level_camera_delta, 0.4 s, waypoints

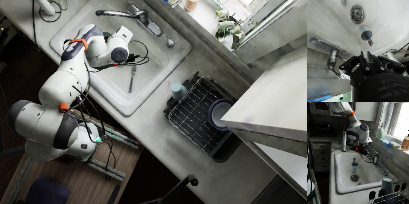R -207 1300 390, -21 85 48, -97 -14 -18, 22. Camera 1629, 0 100 4, 100 0 0

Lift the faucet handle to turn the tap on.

R534442518487566501499
